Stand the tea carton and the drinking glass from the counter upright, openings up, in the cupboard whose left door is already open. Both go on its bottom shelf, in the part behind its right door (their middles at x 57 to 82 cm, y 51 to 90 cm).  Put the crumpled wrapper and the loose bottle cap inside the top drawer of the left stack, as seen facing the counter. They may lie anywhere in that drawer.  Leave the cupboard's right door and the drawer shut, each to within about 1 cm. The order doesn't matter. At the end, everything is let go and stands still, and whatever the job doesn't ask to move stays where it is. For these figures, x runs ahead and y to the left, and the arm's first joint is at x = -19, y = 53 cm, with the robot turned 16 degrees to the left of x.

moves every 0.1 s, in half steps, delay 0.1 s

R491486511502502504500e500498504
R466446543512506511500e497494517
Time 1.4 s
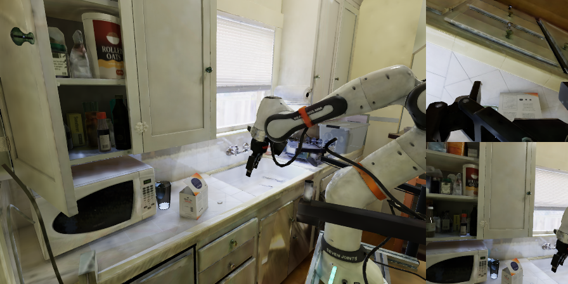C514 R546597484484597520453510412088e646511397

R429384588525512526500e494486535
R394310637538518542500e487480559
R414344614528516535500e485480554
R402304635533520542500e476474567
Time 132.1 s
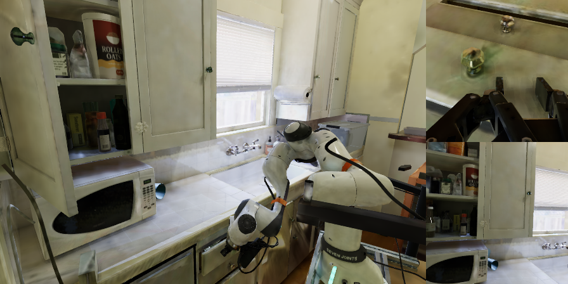C514 R521693483486579560428534439042e605562498

R478494538508496502500
R479494536508496502500
R479494536507496504500
R477494535505496503500
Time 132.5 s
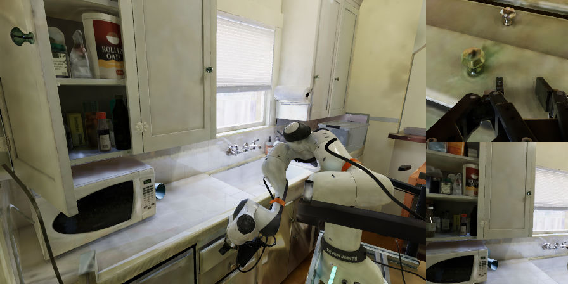C514 R519693486485578561429534439042e605563498

R482494531505496503500
R484494528
R489494524
R490494522
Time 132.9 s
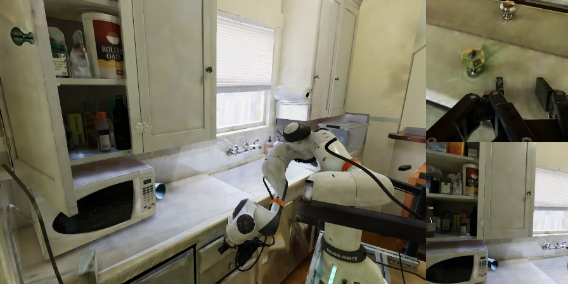C514 R518693487483577562429533439042e605563498

R491494520
R491494520
R492494518
R494494515
R496494511
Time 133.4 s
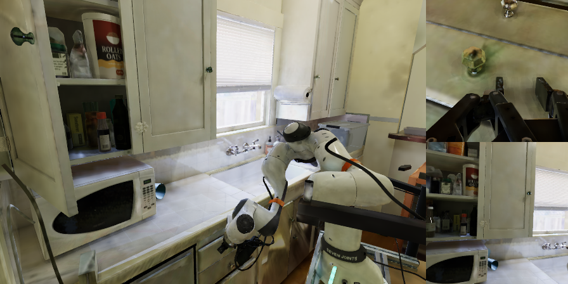C514 R517693488483577562429534438042e605562498

R496494511
R496494511
R496494511
R496494511
R496494511
R496494511
R496494511
R496494511
R496494511
R507486500
R519478488501500498500
R536450474499502497505
R551424460497504494505
R565390452490506490517
R576370451487508486513
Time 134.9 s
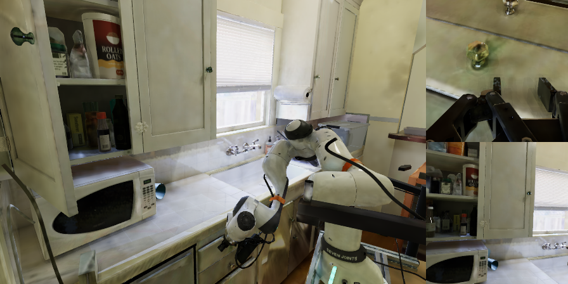C514 R518688487483577561429533438049e607558496

R580358461487508483524
R579356467485506482514
R576360472483506481527
R572364475483506481517
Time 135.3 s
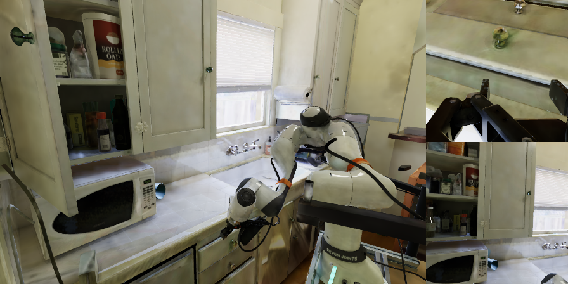C514 R523667484490582557428533439073e618544491

R560410476488504484513
R548456477493500489507
R538494473494500490500
R532508472493500492500
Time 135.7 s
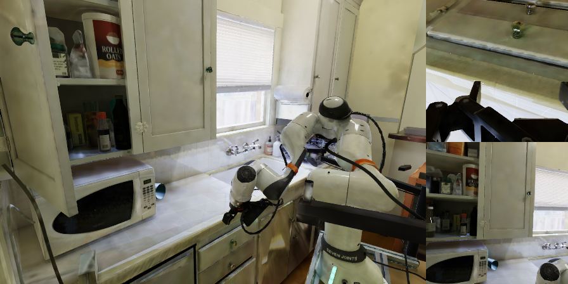C514 R528652484495584554428534439088e629535484

R529506473495500493500
R526506475494500494500
R523504481
R518500489
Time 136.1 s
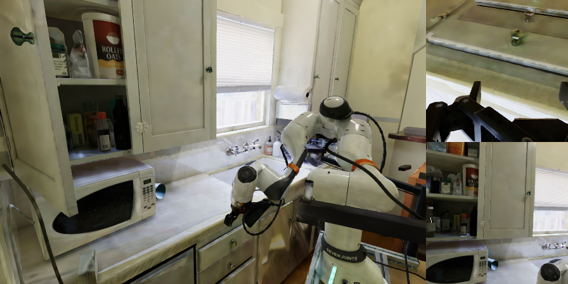C514 R530653481496585552429534438088e630535483

R511498497
R506498501
hold
hold
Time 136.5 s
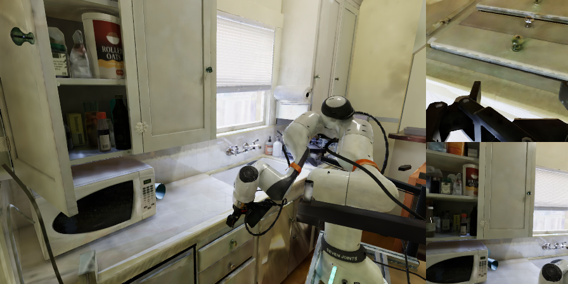C514 R532653480497586551429534438088e631535483

hold
hold
hold
hold
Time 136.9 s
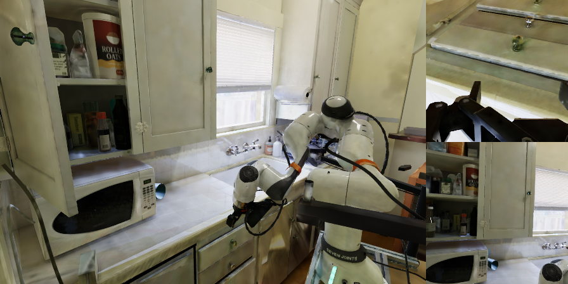C514 R532653481497586551429534438088e631534483

hold
hold
hold
hold
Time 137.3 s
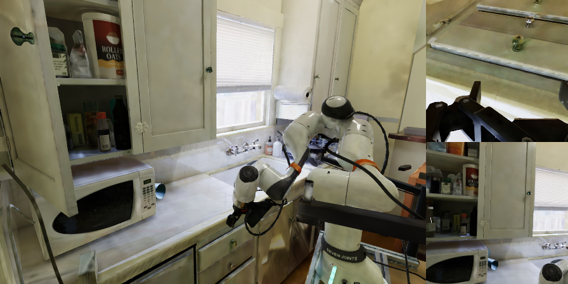C514 R532653481497586551429534438088e631534483

hold
hold
hold
hold
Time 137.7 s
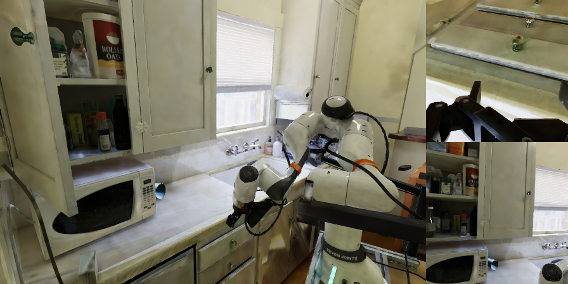C514 R532653481497586551429534438088e631534483

done
